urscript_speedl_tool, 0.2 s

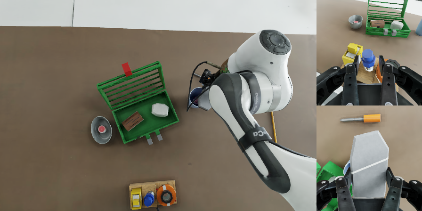R 213 734 169, -13 99 -8, 87 7 -50, 61. L -2 752 -259, -32 48 82, 91 -8 40, 41. Camera 875, 2 99 15, 100 -2 0

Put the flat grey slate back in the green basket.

speedl(in_tool([-0.119, -0.090, -0.005, -0.06, -0.01, 0.42]), a=5) # right
rq_move(194) # right
speedl(in_tool([0.000, 0.000, 0.000, 0.00, 0.00, 0.00]), a=5) # left
rq_move(132) # left
